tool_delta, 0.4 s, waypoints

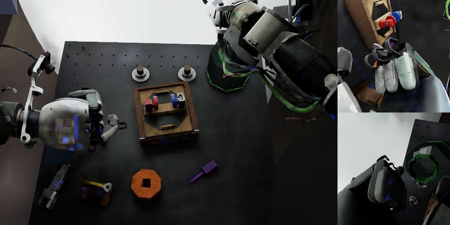R 140 583 468, -20 98 -6, 27 0 -96, 70, tips 37 120 69, 41 23 77, 23 74 2, 36 73 -13, 47 71 -29. L -139 627 314, 37 89 25, 92 -33 -20, 36, tips 34 -103 78, 32 -39 80, 25 -73 17, 41 -70 5, 56 -67 -8. Camera 701, 0 89 46, 100 0 0

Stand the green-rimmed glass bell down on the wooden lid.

R507500521499500502505t500500500i500501500 L500501501500500500506t500501500i500500500
